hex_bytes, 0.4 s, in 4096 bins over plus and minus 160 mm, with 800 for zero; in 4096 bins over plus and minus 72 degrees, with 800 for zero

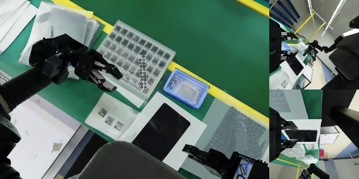R 184 805 -20, -64 70 33, -55 -71 44, 40. L -59 674 185, 82 0 -57, -40 70 -59, 40. Camera 899, 0 97 23, 100 0 0

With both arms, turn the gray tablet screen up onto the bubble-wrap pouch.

80283C7AC7FD7FC8039F1800800800800800800A07
